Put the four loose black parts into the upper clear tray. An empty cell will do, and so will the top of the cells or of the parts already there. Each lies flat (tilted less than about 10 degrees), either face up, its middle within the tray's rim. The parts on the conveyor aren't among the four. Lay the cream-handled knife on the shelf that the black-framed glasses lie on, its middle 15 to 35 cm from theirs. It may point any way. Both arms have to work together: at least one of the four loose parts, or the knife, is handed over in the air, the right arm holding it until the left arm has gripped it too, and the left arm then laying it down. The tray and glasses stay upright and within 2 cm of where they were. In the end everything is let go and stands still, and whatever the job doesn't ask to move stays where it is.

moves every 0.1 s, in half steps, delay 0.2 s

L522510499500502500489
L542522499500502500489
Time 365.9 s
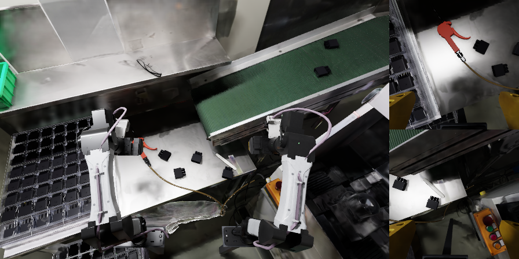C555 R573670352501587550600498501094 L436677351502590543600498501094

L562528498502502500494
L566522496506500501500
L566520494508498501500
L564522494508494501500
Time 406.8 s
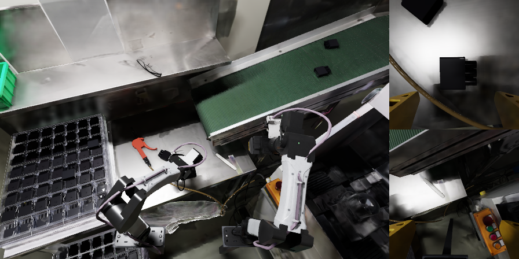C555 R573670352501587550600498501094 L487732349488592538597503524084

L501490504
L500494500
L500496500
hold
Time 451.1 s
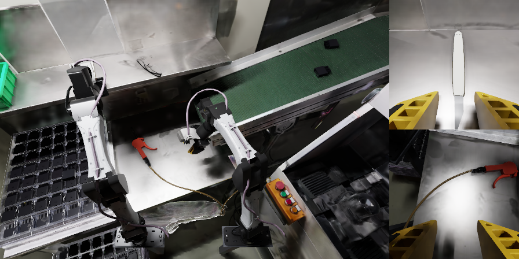C555 R495693362439577480458490590044 L403641403466539585593500537039

L524434451515504506500
L524432453517504506500
L524430451517504506500
L524428451517504508500
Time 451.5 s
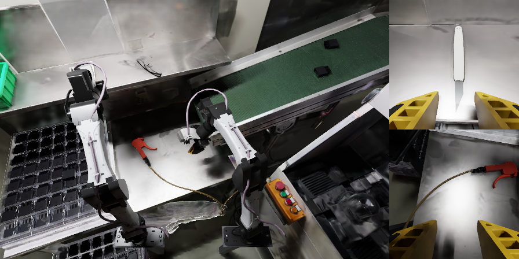C555 R495693362439577480458490590044 L404641399466540585593500537039

L524428453517504508500
L522428455517504508500
L521426461519504508500
L520426463519504508500
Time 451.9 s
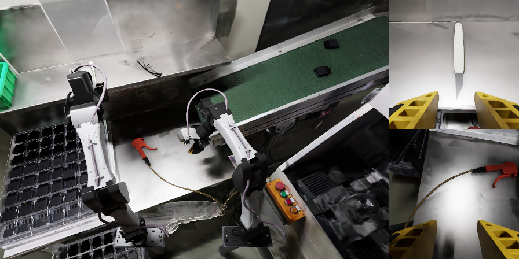C555 R495693362439577480458490590044 L405642397466541585593500537039

L520426465519504508500
L518426467519504508500
L518426465519504508500
L518430469517504508500
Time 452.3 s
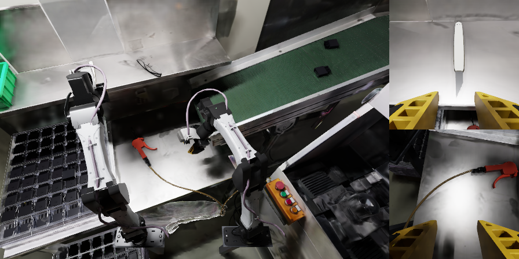C555 R495693362439577480458490590044 L405641396466541585593500537039

L515444476515502506500
L509464491511502505500
L504482501504502503500
L501496504
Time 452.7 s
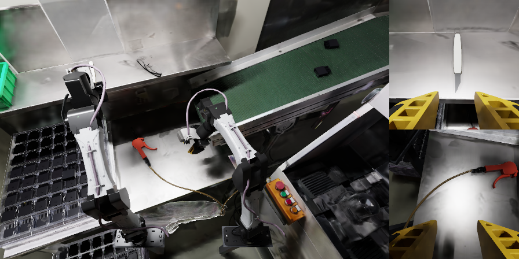C555 R495693362439577480458490590044 L407633392465533588593500537039

L501496504
L499502504
L499504504
L499506504
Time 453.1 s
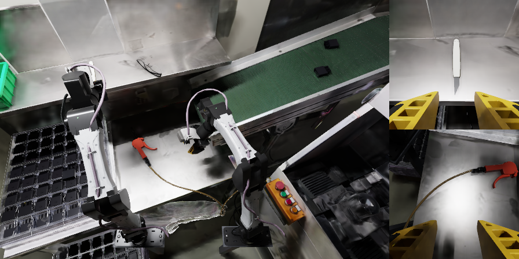C555 R495693362439577480458490590044 L407632392466532588593501536039

L497508504
L497510506
L497510506
L497510504
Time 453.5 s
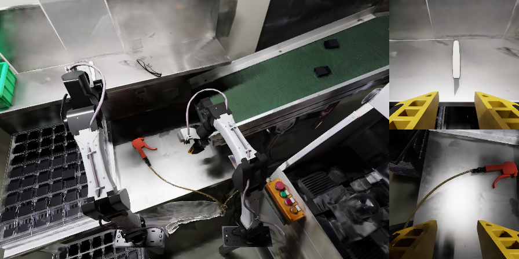C555 R495693362439577480458490590044 L407631392466532588593501536039

L498506502
hold
hold
hold
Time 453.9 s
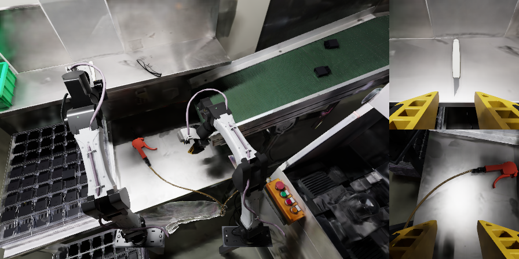C555 R495693362439577480458490590044 L407632393466533588593501536039

hold
hold
hold
hold
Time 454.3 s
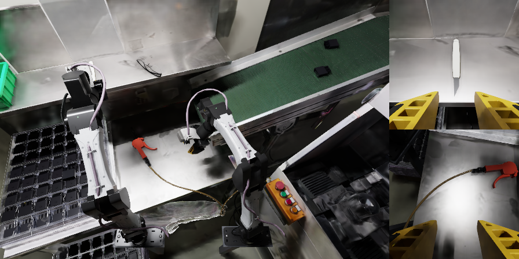C555 R495693362439577480458490590044 L407632393466533588593501536039

hold
hold
hold
hold
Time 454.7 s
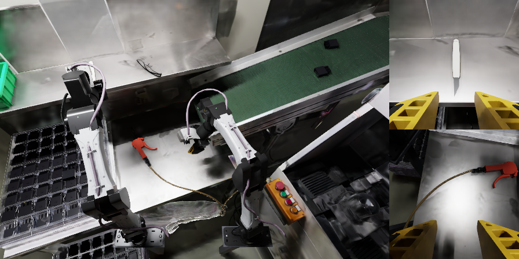C555 R495693362439577480458490590044 L407632393466533588593501536039

hold
hold
hold
hold
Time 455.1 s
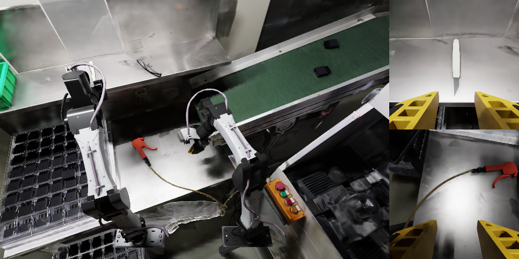C555 R495693362439577480458490590044 L407632393466533588593501536039

done
